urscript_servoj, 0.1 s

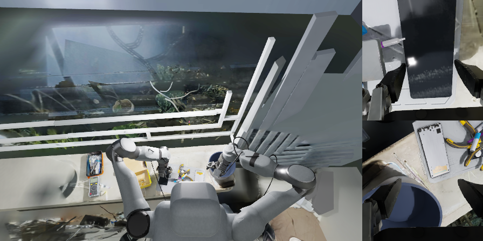R joints 49 34 -100 113 1 17 -54, 365 -164 177, -1 24 -97, 37 90 22, 80. L joints 143 65 -64 -94 21 -22 33, 404 174 13, -1 0 -100, 10 99 0, 67. Camera -83 39 1470, 56 2 -83, 4 -100 1
servoj([0.8508, 0.5885, -1.7382, 1.9802, 0.0247, 0.2948, -0.9446]) # right
rq_move(51) # right
servoj([2.5038, 1.1398, -1.1138, -1.6414, 0.3648, -0.3821, 0.5791]) # left
rq_move(84) # left

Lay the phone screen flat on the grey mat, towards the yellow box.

rq_move(49) # right
servoj([2.5056, 1.1410, -1.1122, -1.6397, 0.3661, -0.3820, 0.5773]) # left
rq_move(173) # left
